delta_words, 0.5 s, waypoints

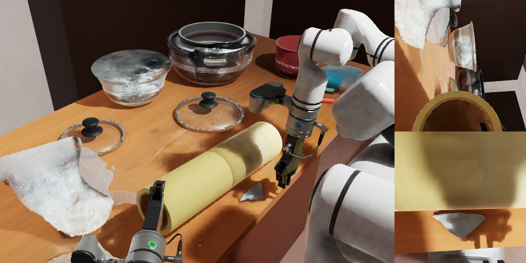R 199 583 671, -8 100 -2, 67 7 74, 13. L -74 505 560, 5 11 99, 8 -99 10, 16. Camera 630, 0 55 83, 100 0 0

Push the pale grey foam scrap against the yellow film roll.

R left 28 down 17 near 23 tipaway 0 close 1 L left 8 down 21 near 6 tipaway 4 tipright 4 close 16
